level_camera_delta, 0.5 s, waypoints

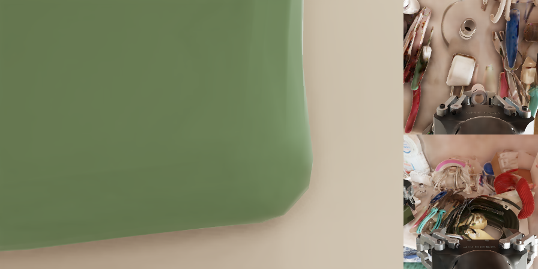R 111 963 592, -76 61 -22, -29 -2 96, 104. L -10 1112 315, 0 99 14, 1 -14 99, 26. Camera 1142, 0 97 24, 100 0 0

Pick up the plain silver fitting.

R491502490500497500493 L499483498521495502474
